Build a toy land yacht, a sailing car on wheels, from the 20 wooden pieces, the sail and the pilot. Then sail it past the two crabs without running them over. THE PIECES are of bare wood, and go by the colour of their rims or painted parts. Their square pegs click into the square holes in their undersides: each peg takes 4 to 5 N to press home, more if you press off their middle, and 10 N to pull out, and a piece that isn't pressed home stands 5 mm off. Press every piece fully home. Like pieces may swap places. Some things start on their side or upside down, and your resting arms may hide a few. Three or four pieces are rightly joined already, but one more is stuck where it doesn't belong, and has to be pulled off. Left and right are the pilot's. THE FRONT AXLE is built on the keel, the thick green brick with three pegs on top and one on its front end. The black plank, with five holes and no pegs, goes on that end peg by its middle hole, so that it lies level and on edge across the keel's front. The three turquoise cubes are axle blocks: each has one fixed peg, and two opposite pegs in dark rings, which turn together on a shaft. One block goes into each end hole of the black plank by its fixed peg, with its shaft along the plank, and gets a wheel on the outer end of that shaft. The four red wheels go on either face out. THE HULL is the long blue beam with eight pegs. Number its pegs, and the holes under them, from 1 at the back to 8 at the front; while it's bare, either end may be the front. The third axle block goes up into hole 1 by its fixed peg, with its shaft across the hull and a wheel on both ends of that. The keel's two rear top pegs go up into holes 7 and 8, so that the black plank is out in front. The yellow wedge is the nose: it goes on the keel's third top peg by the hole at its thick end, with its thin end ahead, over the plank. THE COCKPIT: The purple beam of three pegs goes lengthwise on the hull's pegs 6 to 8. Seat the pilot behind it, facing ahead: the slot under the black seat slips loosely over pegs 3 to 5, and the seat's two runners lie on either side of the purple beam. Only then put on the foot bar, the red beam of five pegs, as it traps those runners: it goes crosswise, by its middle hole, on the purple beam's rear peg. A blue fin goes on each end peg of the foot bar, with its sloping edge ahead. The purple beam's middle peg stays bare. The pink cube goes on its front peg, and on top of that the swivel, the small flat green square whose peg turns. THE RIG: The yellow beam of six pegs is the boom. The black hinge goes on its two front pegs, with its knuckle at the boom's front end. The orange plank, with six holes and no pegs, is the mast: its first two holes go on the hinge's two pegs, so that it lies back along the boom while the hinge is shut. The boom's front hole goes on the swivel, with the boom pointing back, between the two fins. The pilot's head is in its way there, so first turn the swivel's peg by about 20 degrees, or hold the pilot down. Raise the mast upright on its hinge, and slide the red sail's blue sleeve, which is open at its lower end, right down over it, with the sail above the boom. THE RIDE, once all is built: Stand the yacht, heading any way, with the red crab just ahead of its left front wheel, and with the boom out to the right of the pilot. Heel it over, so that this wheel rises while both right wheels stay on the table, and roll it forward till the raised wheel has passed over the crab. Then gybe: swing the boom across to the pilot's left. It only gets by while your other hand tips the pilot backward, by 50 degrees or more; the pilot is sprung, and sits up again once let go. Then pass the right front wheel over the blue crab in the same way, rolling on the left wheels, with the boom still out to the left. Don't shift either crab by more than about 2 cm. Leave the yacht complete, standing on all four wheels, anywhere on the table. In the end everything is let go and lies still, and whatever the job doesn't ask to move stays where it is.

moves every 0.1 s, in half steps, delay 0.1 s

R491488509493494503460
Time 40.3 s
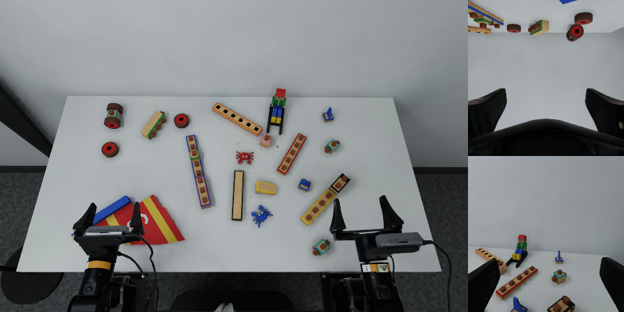C565 R572662296493494600600496507100 L426675296498520598400503498100

R482474515485490505460
R471458529477486508468
R465452538472484511488
R459456550469484510500
R455460556468484508500
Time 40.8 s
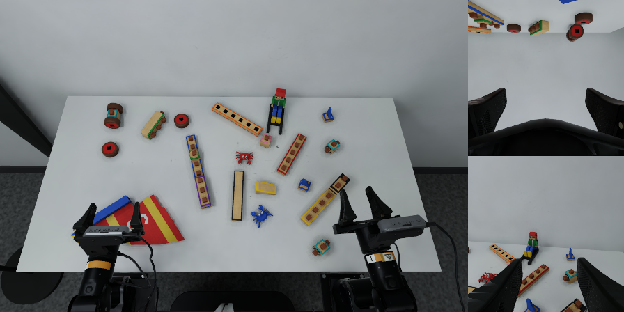C565 R568655301484506599599502516054 L426675296498520598400503498100

R451468562468486508500
R448472563469488505500
R460484547477492504500
R458490548479494503500
R454492554479494498500
